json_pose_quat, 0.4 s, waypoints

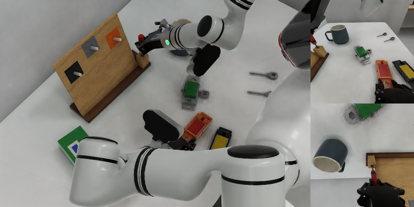R 490 -68 118, 71 0 -71, -1 100 0, 15. L 237 36 18, 3 -70 -71, -100 -4 0, 32. Camera -31 463 1079, 33 -37 -87, -75 -66 0
{"right": {"position": [0.490, -0.068, 0.118], "rotation": [0.381, -0.004, 0.924, 0.001], "gripper": 0.015}, "left": {"position": [0.237, 0.036, 0.018], "rotation": [0.264, 0.668, -0.639, 0.273], "gripper": 0.032}}

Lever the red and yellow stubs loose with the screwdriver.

{"right": {"position": [0.490, -0.068, 0.140], "rotation": [0.381, -0.005, 0.925, 0.001], "gripper": 0.004}, "left": {"gripper": 0.021}}
